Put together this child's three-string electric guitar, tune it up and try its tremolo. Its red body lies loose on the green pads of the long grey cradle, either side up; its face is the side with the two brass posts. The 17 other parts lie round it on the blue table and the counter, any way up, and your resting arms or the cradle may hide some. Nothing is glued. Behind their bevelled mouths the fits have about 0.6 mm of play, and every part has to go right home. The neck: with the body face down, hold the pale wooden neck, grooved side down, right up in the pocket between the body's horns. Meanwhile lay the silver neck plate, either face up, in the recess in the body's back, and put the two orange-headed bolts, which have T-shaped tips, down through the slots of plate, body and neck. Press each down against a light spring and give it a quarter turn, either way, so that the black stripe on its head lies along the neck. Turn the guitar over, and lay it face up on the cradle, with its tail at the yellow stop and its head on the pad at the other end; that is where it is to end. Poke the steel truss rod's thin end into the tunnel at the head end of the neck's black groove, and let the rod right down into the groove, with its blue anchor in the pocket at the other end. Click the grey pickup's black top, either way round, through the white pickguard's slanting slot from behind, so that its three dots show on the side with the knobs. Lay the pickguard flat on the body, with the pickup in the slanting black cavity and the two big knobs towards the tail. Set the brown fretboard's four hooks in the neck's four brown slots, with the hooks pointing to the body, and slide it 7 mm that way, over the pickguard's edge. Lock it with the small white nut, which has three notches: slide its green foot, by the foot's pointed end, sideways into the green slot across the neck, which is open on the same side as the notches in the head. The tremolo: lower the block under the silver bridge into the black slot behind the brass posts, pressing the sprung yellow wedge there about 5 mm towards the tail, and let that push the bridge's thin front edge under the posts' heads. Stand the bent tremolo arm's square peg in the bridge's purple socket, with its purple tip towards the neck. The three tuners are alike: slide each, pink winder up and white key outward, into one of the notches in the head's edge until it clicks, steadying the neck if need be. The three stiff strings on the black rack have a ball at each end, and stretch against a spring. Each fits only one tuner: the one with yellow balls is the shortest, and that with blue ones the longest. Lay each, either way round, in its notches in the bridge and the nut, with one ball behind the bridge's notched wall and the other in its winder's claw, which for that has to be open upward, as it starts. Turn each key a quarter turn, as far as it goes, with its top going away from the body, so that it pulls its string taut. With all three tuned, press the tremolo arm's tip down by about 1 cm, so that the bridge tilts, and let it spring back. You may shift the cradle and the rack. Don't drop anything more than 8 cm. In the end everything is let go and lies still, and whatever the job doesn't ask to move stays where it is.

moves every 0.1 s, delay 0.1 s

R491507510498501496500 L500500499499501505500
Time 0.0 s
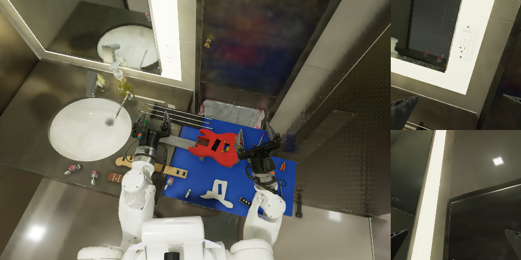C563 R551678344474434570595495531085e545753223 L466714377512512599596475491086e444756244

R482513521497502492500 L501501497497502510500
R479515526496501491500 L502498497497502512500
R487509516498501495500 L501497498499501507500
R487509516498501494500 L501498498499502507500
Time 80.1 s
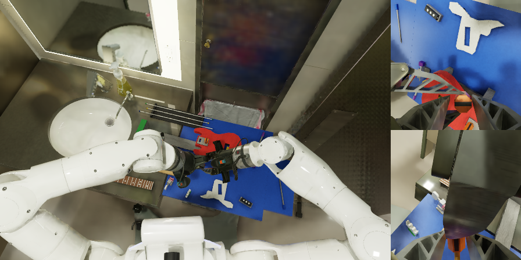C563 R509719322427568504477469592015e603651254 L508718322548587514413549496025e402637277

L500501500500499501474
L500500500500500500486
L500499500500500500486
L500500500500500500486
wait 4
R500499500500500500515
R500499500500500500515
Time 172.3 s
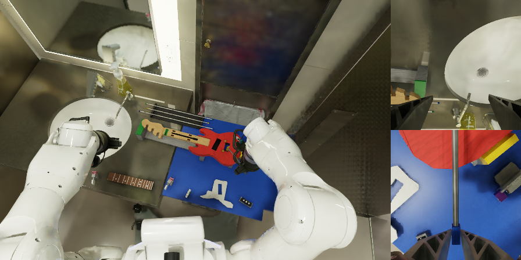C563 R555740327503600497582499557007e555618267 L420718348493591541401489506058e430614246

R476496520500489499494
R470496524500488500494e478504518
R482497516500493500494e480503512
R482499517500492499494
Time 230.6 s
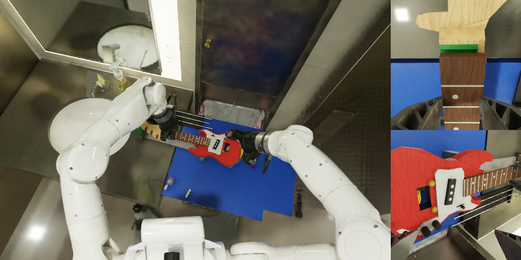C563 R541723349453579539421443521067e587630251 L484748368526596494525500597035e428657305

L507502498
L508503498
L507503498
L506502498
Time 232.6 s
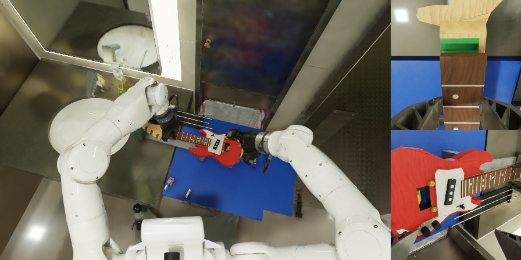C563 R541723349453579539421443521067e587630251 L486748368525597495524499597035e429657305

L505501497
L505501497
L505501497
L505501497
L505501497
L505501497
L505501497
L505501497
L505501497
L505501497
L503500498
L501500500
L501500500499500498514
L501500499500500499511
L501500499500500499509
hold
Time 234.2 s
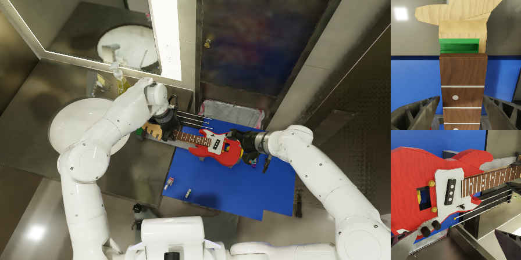C563 R541723349453579539421443521067e587630251 L486749368526596494525499597045e429657305

hold
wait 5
L498490501
L495480501
L498483488501502501500
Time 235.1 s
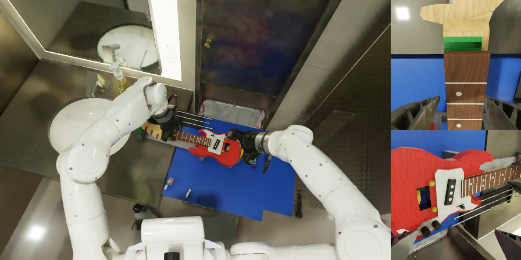C563 R541723349453579539421443521067e587630251 L485746367526596493525500597045e428656305

L502492472501504502500
L503499474500504502500
L504504474500503502506
L505508470501503502506
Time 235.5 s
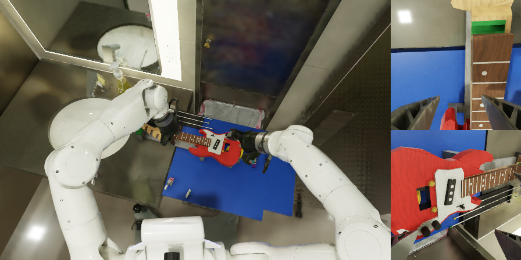C563 R541723349453579539421443521067e587630251 L486743359524597494528499596046e424650301

L506509466501505502500
L506509465500505502500
L506509464500505502500
L506508466500505502500
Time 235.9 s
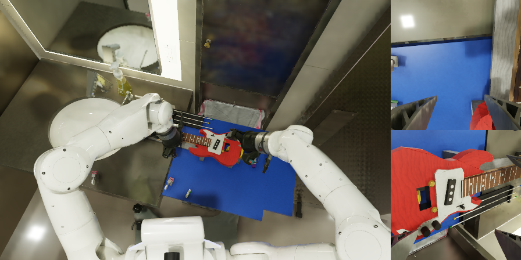C563 R541723349453579539421443521067e587630251 L488746346522597494534499594050e421647297

L506508466500504502500
L506508465501504502500
L506508466501505502500
L506508466500505502500
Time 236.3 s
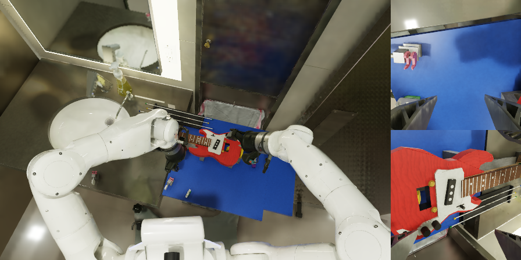C563 R541723349453579539421443521067e587630251 L491749333519598493539499592050e419644295

L506508466500504502500
L505508469500504502500
L503505480500503501500
L502504484500502501500
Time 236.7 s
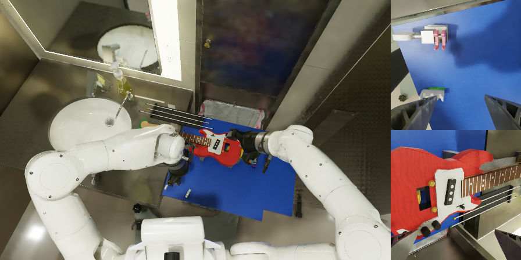C563 R541723349453579539421443521067e587630251 L494752321516598493544500590050e419642294

L503504484501502501500
L503504484
L502503487500502501500
L501503490e505496498
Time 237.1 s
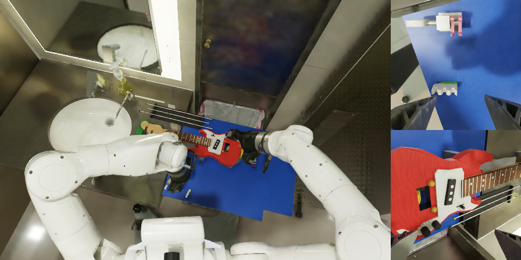C563 R541723349453579539421443521067e587630251 L495753315515599493546499589050e419642293

L501503492
L500503493500502501500
L500503492
L501502492
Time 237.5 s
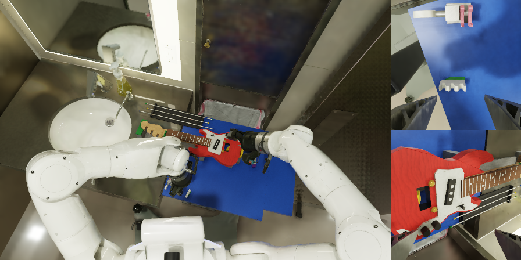C563 R541723349453579539421443521067e587630251 L496754312514599492548500588050e420641293

L501502494
L500501497
hold
hold
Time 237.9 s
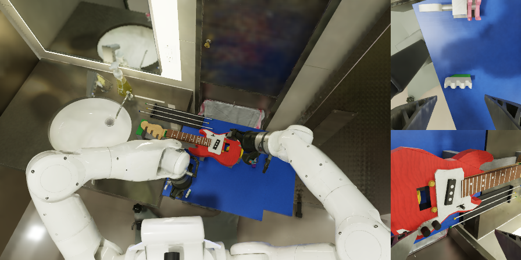C563 R541723349453579539421443521067e587630251 L496754310514599492548500588050e421641293

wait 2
L500510499
L501517498
L499519495
L499515497
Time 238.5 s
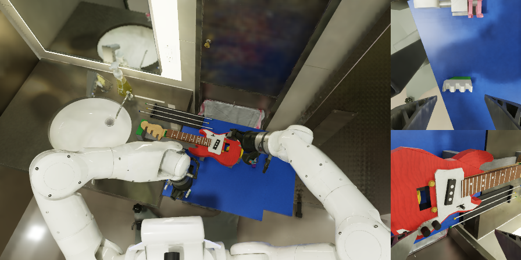C563 R541723349453579539421443521067e587630251 L497758309514599493548500588050e421642294

L499513498
L500511498
L499508498
L499507499
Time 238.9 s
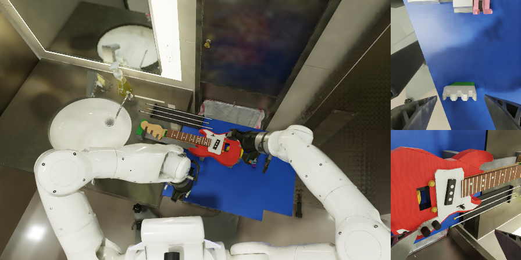C563 R541723349453579539421443521067e587630251 L497762309514599492548500588050e422644296

L500508499
L500509499
L500508500
L499505500
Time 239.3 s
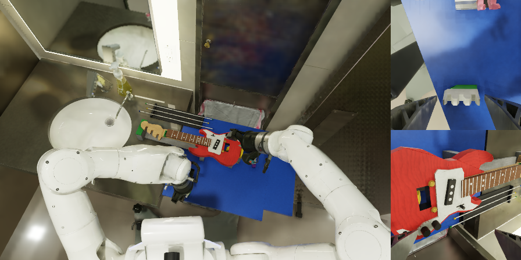C563 R541723349453579539421443521067e587630251 L497765308514599492548500587050e423646298

L499503501
L499502501
hold
hold
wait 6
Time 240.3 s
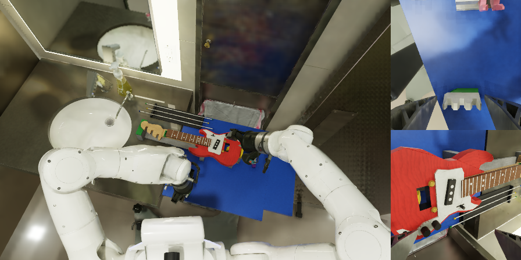C563 R541723349453579539421443521067e587630251 L497766308514599492548500588050e423646298

L500500500501501501460
L500500500501501501460
L500499500500500500463
L500499500500500500466
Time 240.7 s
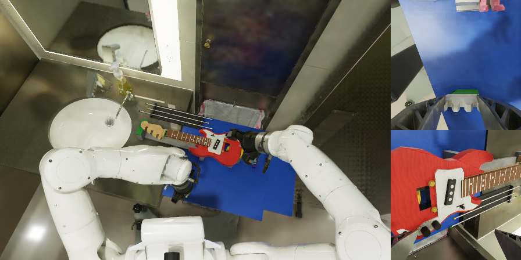C563 R541723349453579539421443521067e587630251 L497767308513599493549500587034e424646298

L500499500500500500466
L500499500500500500466
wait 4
R487507505499498503474 L501488501500498500490
R474513509498497505474 L501476503501496500490
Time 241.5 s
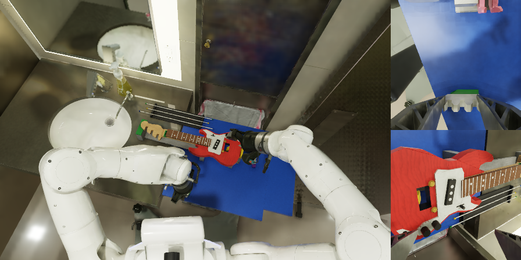C563 R540723350453579539421442521061e587630252 L497765308513599493548500588034e423645298

R474514509497497505485 L501474504501495500490
R473514510497497505474 L501480505501491500490
R471515511497496505476 L501484508502487500490
R473514509498496504487e500512527 L501486508502488500490
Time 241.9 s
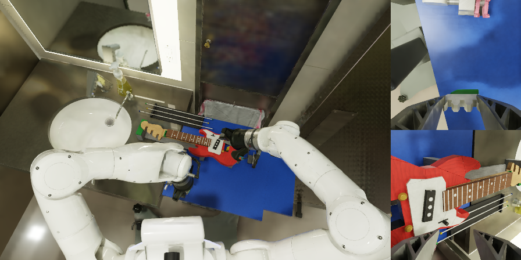C563 R529728353445577533424438520024e587633262 L497756310514599495538499593034e421642294

R474514510498497505488e500513526 L502487508502488499490
R471515511497497506489 L502487509502486499490
R474514510497497505500 L501489508502488500490e504487490
R473514510498497504496 L502489508502488500490e508482487
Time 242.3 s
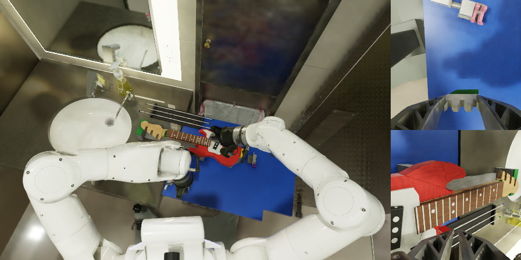C563 R517734357438574528428433518003e585637274 L498751314515599500520497598034e419640292

R471515511497497505500 L500488511503486500490
R473514509497497505500 L499489510502488499490
R474514510498497505500e493518525 L500488508502488499490e506484486
R470515511498497506500e492521526 L501488509502486499490e511479482
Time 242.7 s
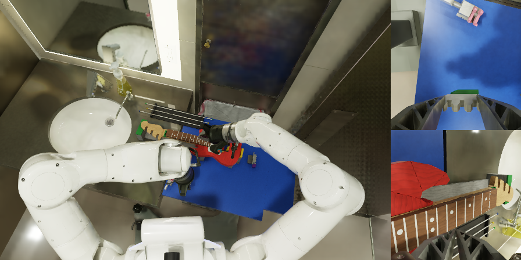C563 R506739361433570523432429518000e581642285 L499746317516599505501494600034e420636288

R473514509498497505500 L499489510502488499490
R486509504498498502500 L498489510502486499490
R496502502 L498487512502482499490e513481479
L497487512501480499490e519477475
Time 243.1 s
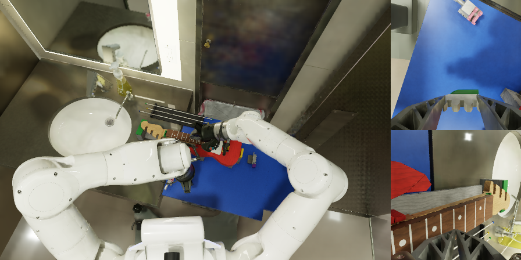C563 R498743364428567519435426517000e578648292 L499741320516598511480493598034e423629282

L495488514502480499490
L494491513502480499490
L494493511501481499490
L492494510500481500490
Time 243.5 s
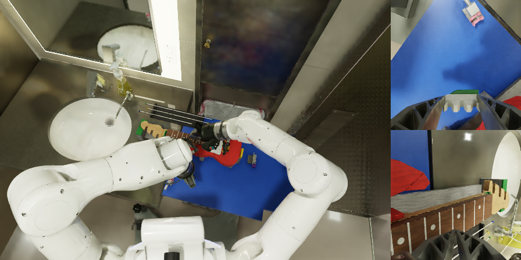C563 R498743364428567519435426517000e577648292 L498737324514598516452493588034e430622274

L491495510500480500490e524488480
L490498509500480500490e526489480
L488499509500480501490
L487501508500480501490
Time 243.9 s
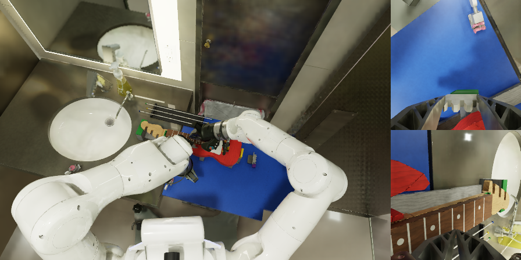C563 R498743364428567519435426517000e577648292 L495736326510598518429494570034e439618267

L487502508500481501490
L485505506499481502490
L485506505499480502490
L484507505500480502490
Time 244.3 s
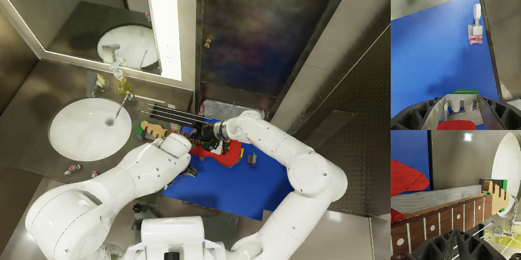C563 R498743364428567519435426517000e577648292 L490737328503598518412494547034e448617263

L484508505500481503490
L483509505499481503490
L484508506500480503490e507504508
L485507507501480503490e501504512
